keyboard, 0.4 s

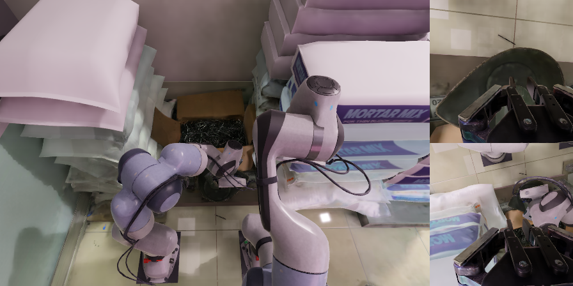R 233 658 384, 1 100 9, -99 0 15, 24. L 62 1163 466, -12 98 -19, -99 -14 -9, 27. Camera 1379, 1 84 54, 100 -2 0

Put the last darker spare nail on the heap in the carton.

L> d7 f4 s28 k2 q16 j2
